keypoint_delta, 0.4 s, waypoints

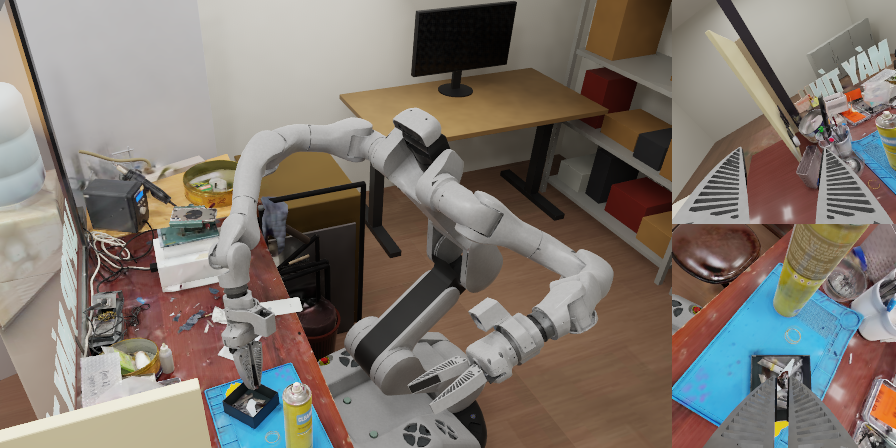R -208 1166 1002, 12 94 -33, -55 -21 -81, 14. L 164 865 712, -87 29 -41, -22 52 83, 99. Base. Camera 1275, 0 56 83, 100 0 0

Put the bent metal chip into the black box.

R503502497499499496504501503 L500500500499502504501497496
